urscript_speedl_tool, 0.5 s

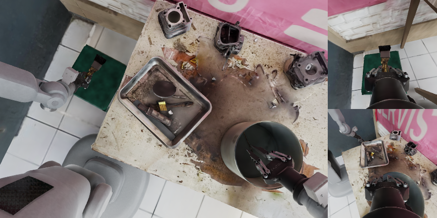R 266 643 -62, -33 84 44, 80 0 60, 18. L -362 999 264, 13 86 49, 84 17 -52, 21. Camera 876, 0 100 9, 100 0 0

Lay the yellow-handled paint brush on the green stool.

speedl(in_tool([0.000, 0.000, 0.000, 0.00, 0.00, 0.00]), a=5) # right
rq_move(209) # right
speedl(in_tool([-0.117, 0.040, 0.207, 0.09, 0.01, -0.24]), a=5) # left
rq_move(255) # left
